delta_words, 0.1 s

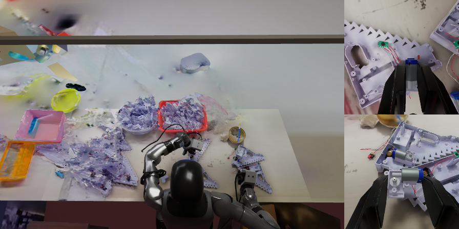R 379 1043 292, 13 46 88, 99 0 -15, 38. L 115 1040 404, 44 88 -18, -34 -2 -94, 11. Camera 1102, -1 84 54, 100 1 0

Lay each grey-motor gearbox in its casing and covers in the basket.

R right 18 down 1 near 7 cw 5 close 38 L right 9 down 5 near 2 tipaway 0 close 11
